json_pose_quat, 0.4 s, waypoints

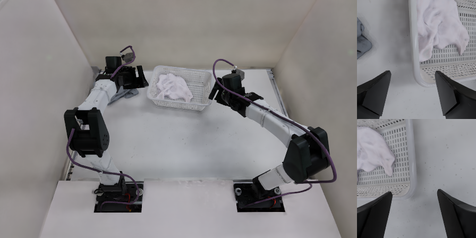R 409 -147 168, 78 6 -62, -19 -92 -33, 70. L 492 236 165, 68 -37 -63, -19 -92 34, 70. Camera -113 43 857, 50 0 -87, 0 -100 0
{"right": {"position": [0.409, -0.147, 0.168], "rotation": [0.108, -0.886, 0.161, -0.421], "gripper": 0.070}, "left": {"position": [0.492, 0.236, 0.165], "rotation": [0.199, 0.902, -0.019, 0.383], "gripper": 0.070}}

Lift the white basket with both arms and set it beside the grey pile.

{"right": {"position": [0.409, -0.146, 0.166], "rotation": [0.107, -0.887, 0.160, -0.419]}, "left": {"position": [0.492, 0.236, 0.164], "rotation": [0.197, 0.902, -0.018, 0.383]}}
